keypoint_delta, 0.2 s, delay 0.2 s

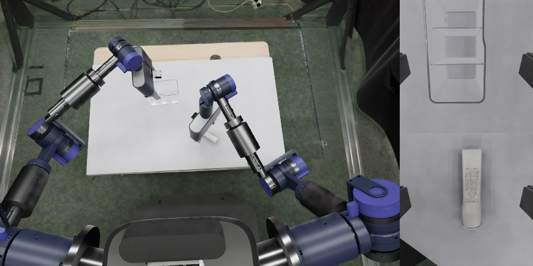R 10 1300 476, -1 100 -1, 59 1 81, 90. L -181 1224 635, 26 96 5, 13 1 -99, 90. Camera 1360, -1 94 34, 100 1 0

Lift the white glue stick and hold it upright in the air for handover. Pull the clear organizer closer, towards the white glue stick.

R495500500502500499500499501 L500500500499500505500500496
